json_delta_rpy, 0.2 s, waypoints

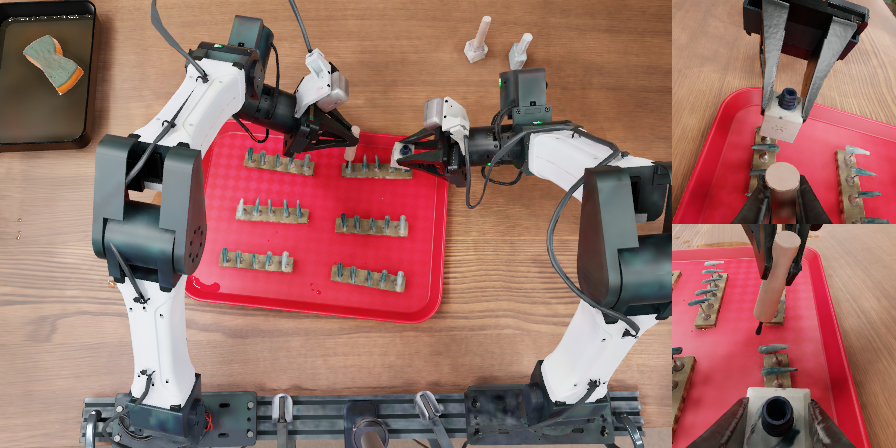R 374 -83 84, 14 91 -39, 98 -18 -6, 28. L 388 8 115, -17 -89 -43, -95 4 31, 13. Camera 20 34 891, 29 -1 -96, -3 -100 0

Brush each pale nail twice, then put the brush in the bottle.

{"right": {"position": {"x": 0.1, "y": -0.2, "z": -0.3}, "rotation": {"roll": 0.0, "pitch": -0.1, "yaw": 0.0}, "grip": 0.00}, "left": {"position": {"x": -8.0, "y": -2.3, "z": -12.2}, "rotation": {"roll": 0.0, "pitch": 1.9, "yaw": -0.5}, "grip": 0.00}}
